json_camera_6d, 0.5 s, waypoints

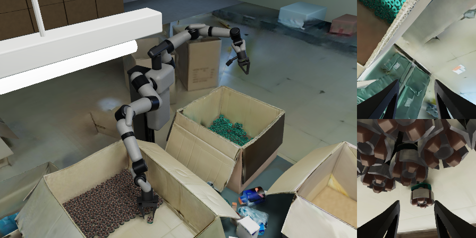R -144 466 1506, 4 99 15, 99 -5 9, 41. L 427 -293 1970, 31 93 20, 10 -24 97, 42. Base. Camera 2072, 0 -83 -56
{"right": {"position": [-0.144, 0.466, 1.506], "rotation": [-0.097, -0.142, 0.985, 0.994, -0.054, 0.090], "gripper": 0.041}, "left": {"position": [0.427, -0.293, 1.970], "rotation": [-0.946, 0.279, 0.167, 0.100, -0.239, 0.966], "gripper": 0.042}, "base": [0.000, 0.000, 0.000]}

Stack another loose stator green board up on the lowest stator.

{"right": {"position": [-0.137, 0.295, 1.412], "rotation": [-0.235, 0.010, 0.972, 0.955, -0.185, 0.233], "gripper": 0.043}, "left": {"position": [0.427, -0.293, 1.970], "rotation": [-0.946, 0.279, 0.167, 0.101, -0.238, 0.966], "gripper": 0.043}, "base": [0.000, 0.000, 0.000]}
